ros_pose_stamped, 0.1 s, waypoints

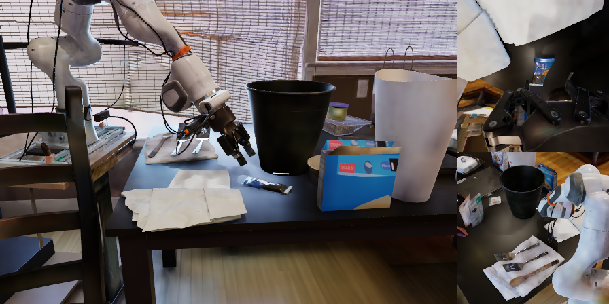R 671 -253 81, 56 -11 -82, 24 97 3, 75. Camera 743 -1223 430, -13 94 -32, 99 13 0
pose: {position: {x: 0.6706, y: -0.2525, z: 0.0807}, orientation: {x: 0.119, y: 0.947, z: -0.023, w: 0.299}}
gripper: {position: 0.0746}

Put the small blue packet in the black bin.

pose: {position: {x: 0.6811, y: -0.2591, z: 0.0763}, orientation: {x: 0.121, y: 0.946, z: -0.020, w: 0.300}}
gripper: {position: 0.0741}
